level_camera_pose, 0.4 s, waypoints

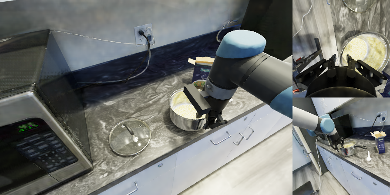R 169 410 318, -4 99 12, -30 -13 94, 38. Camera 492, -5 67 74, 100 8 0
R542603330496599512470487594038

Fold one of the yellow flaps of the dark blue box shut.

R543588328496599512470487594038
